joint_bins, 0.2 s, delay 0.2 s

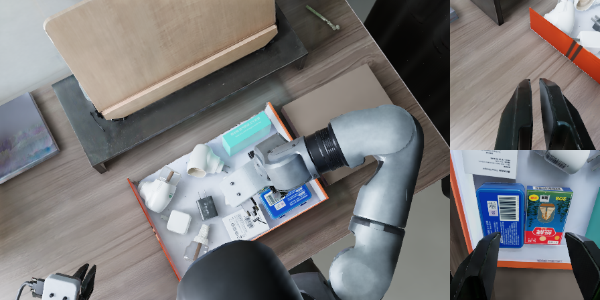R joints -105 -64 92 -36 55 68 35, 205 -138 93, -2 -3 -100, 100 3 -2, 54. L joints 35 64 34 -32 -49 23 -39, 204 210 114, 60 -56 -58, -68 -74 2, 7. Camera 90 13 975, 22 -11 -97, -46 -89 0

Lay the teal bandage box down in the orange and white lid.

128 126 132 141 117 112 140 163 128 128 128 128 128 128 128 20
